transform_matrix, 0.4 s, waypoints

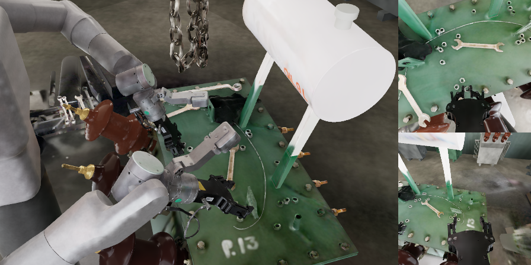R 459 -227 159, 80 10 -58, 14 -99 1, 70. L 424 94 22, 39 -14 -91, -34 -94 0, 16. Camera 211 -718 812, 24 72 -66, 95 -32 0
right matrix: 0.578 0.137 0.805 0.459 0.090 -0.991 0.104 -0.227 0.811 0.012 -0.585 0.159; gripper: 0.070
left matrix: 0.854 -0.338 0.395 0.424 -0.309 -0.941 -0.139 0.094 0.418 -0.004 -0.908 0.022; gripper: 0.016

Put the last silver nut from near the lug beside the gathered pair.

left matrix: 0.854 -0.338 0.396 0.424 -0.309 -0.941 -0.138 0.094 0.419 -0.004 -0.908 0.017; gripper: 0.026
